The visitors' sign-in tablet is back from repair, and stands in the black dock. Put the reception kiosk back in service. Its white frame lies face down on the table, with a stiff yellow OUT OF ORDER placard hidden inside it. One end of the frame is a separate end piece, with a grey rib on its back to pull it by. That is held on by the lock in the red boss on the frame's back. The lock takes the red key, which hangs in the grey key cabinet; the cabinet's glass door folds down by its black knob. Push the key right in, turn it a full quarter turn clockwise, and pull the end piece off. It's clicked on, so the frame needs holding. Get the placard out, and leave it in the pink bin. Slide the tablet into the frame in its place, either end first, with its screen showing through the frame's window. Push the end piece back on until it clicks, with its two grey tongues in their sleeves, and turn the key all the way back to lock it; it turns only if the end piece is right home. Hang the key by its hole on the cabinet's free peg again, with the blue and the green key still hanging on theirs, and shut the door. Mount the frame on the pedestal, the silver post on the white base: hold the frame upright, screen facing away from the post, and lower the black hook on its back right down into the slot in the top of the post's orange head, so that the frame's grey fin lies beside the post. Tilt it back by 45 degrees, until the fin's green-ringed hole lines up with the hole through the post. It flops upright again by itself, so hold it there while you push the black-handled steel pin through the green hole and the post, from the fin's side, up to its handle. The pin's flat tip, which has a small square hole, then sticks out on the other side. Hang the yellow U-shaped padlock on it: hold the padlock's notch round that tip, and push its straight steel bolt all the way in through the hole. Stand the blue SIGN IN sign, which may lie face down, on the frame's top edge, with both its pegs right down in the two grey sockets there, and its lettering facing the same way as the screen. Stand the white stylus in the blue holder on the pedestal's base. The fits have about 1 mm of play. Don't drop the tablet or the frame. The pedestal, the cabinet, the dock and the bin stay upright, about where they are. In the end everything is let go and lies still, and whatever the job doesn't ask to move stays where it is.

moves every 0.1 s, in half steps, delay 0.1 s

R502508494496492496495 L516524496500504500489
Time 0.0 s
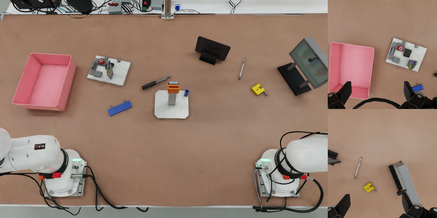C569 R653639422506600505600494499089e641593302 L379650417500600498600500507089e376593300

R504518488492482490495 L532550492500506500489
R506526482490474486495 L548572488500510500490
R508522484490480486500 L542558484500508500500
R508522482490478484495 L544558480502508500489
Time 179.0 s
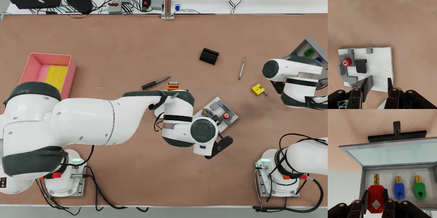C569 R676706376580554527466503594030e639589272 L550720310524594524422533447036e427608281

R560486494502480508490
R558490494502482508490
R554502496502488506490
R550512498502492506490
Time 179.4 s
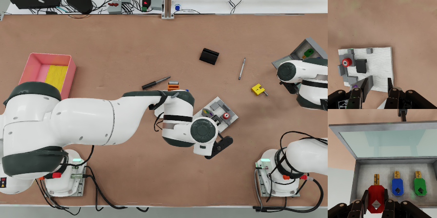C569 R685704379576555535457502590030e641589269 L550720310524594524422533447036e427608281

R544520498502496506490
R538526500502498506490
R532530502502500506490
R522528502502502508490
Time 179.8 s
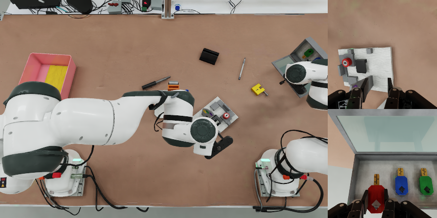C569 R692705380576554537455503589030e642589270 L550720310524594524422533447036e427608281

R518528504502504508490
R516524506504504508490
R518522506504502506490
R518522504504502506490
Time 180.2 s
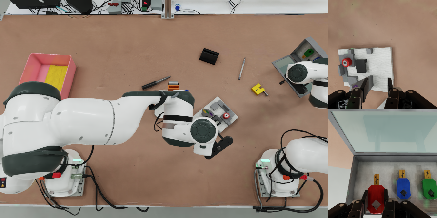C569 R694707381576555536455503589030e642589273 L550720310524594524422533447036e427608281

R520522502502502506490
R520522500502502508490
R514520500504502508490
R510516496504504508490
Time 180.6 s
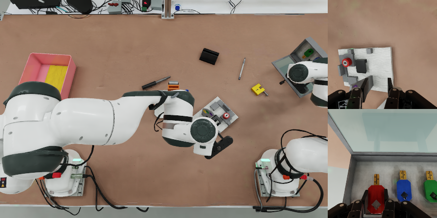C569 R696709383575555536455503589030e643589277 L550720310524594524422533447036e427608281

R506514494504504506490
R502512494504502506490
R502510492504502506490
R502510492504502506490
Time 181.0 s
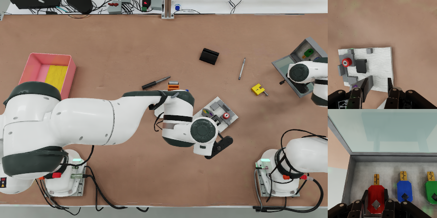C569 R697709383575555536455503589030e643589278 L550720310524594524422533447036e427608281

R502508492502502506490
R502506492
R500504494
R498502496
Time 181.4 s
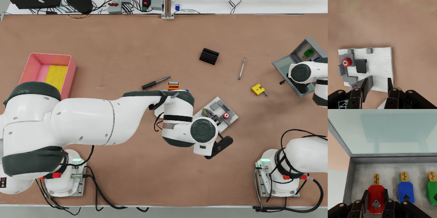C569 R697710383574556536456501590030e643589278 L550720310524594524422533447036e427608281

R496500496
R496500496
hold
hold
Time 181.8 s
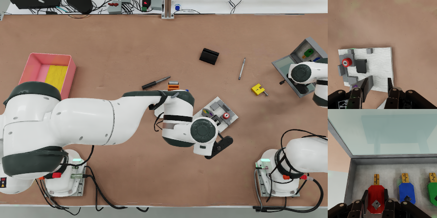C569 R697711382574557536456501590030e643589278 L550720310524594524422533447036e427608282

R498496500
R498496500
R498496500
R498496500
R498496500
R498496500
R498496500
R498496500
R500496500
R500496500
R500496500
R500496500
R504496502 L510506528492498506500
R506498502 L520510554484496514500
R508498502 L522512558484496516500
R510500504502498500490 L536518576480494518500
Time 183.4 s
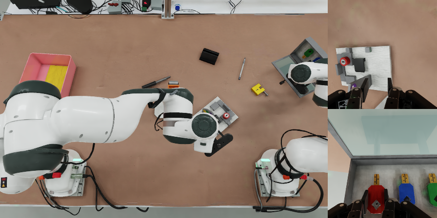C569 R697711382574557536455501589030e644589278 L549719314520596520422528444036e428609284

R514500504 L548528580478494522500
R514502504 L550532560480496518500
R516504502500498500490 L558536566478496520500
R516506504 L560538568476494520500
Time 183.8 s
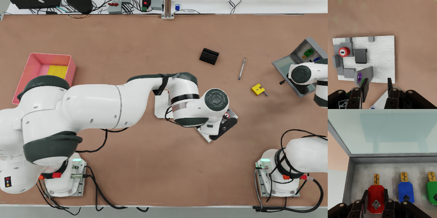C569 R698710383574555538454500589030e644589278 L551720324510599512421516440036e434615290

R516508504 L554534556480496518500
R516510502 L554542556482496514500
R518512504500500504490 L548552546482496512500
R516512504 L540548532484498508500
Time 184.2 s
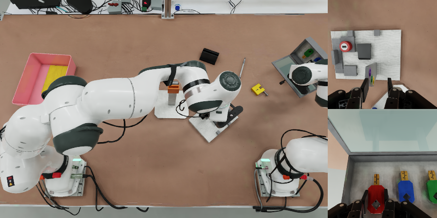C569 R698710383574554539453500588030e644589278 L555723333501600504422504437036e441626296

R518512506 L534552520488498506500
R518512506 L526550510492500502500
R518512508 L520546502494500502500
R518512508 L514542500
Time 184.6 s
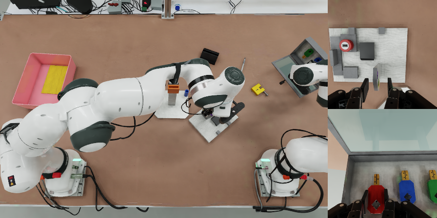C569 R699710383574555540453499588030e644589277 L557729335499600502423500436036e445634299

R518514510 L514536502
R518514510 L514532504
R520516510 L514532504
R522518512 L516534504
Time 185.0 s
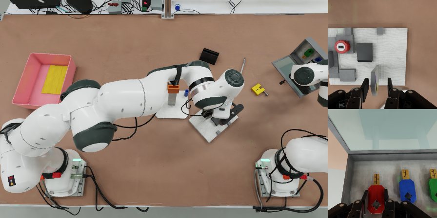C569 R700710383574554540453499588030e644589277 L557732335498600501423499437036e446636299

R524518512 L516534504
R522520512 L516530506
R522520510 L516526506
R520520510 L514522506
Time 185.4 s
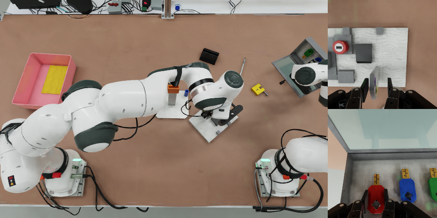C569 R700709384573555541452498588030e644589277 L557734334498600501423499437036e446637300

R520520510 L514518506
R520520510 L514518506
R520520510 L514518506
R520518508 L514516506
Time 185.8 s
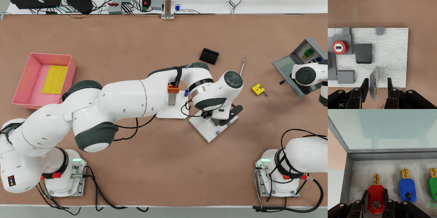C569 R701710384573555540453498588030e644589278 L557734335498600501423499437036e447637300

R514516506 L512512504
R506512504 L510506502
R496508502 L506500498
R492502500 L502494496
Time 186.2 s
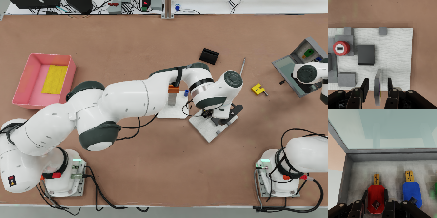C569 R704712385574556538454500589030e645589282 L559737336499600500423499436036e448640301

R492496498 L498494496
R492494498 L494494498
R494494498 L492496498
R494494498 L492498498
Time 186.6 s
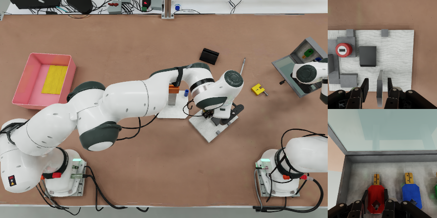C569 R704713385573556538454500589030e645589283 L560737335499600499423499437036e448641301

R494494498 L492498498
R494494498 L494498498
R496494498 L496498498
R496494496 L496496500
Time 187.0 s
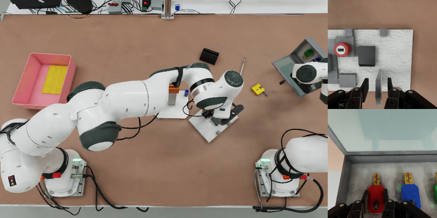C569 R703713385573556539453500589030e645589283 L560737335499600499423499437036e448641301

R496494496 L496496500
R496494496 L496496500
R498494496 L496496500
R498494496 L496496500
R500496496 L496498500
R502496496 L496498500
R502498496 L496500500
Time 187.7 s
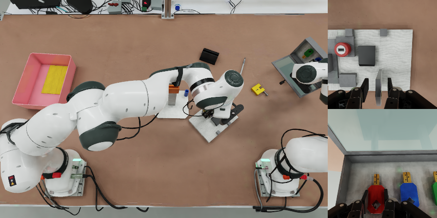C569 R702712385573556539453499588030e645589282 L560736335499600499423499437036e448641301

R504500498 L496502500
R504500498
R504500500
hold
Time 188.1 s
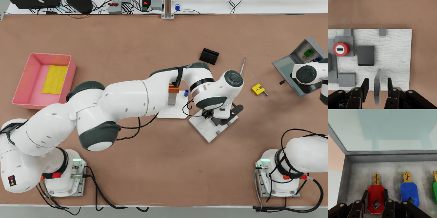C569 R702712385573556539453499588030e645589282 L559736335498600499423498437036e448640301

hold
hold
hold
R502504500 L502500502500500498464
R502506500 L502500502500500498464
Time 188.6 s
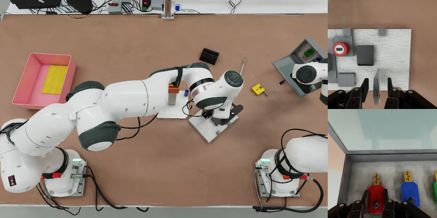C569 R703712385573556539453499588030e645589282 L559736335498600499423498437034e447640301

R500506500498498500516 L502500502500500498466
R500506500498498500516 L502500500500500500482
R502506500498498500516 L502500500500500500493
R502504500498498500512 L502500500500500500492
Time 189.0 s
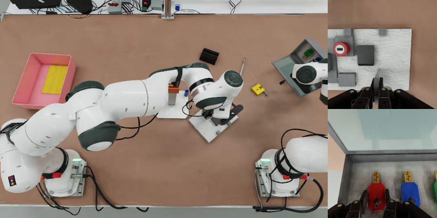C569 R703712385573556539453499588040e645589282 L559736335499600499423499437008e447640301

R502504502 L502500500500500500492
R502504500
R502506500
R502506500
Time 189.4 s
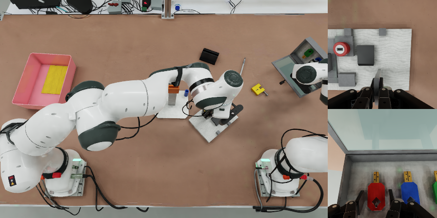C569 R703712385573555539453500588046e645589282 L559736335499600499423499437008e447640301

R502506500
R502504500
R502504500
R502504500 L502492500
R500504502 L502484500
R480488490 L500456500
R458472480 L500428498
R442462474 L486408484
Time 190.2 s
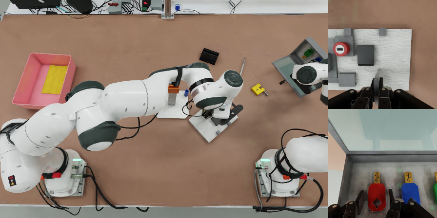C569 R702712384573556539452501588046e644589280 L559735335498600499423498437008e447638301

R430454468 L472392470500502498492
R434452466 L466396462
R430466466504506498500 L450404448
R422484468504508498500 L440412438498502498492
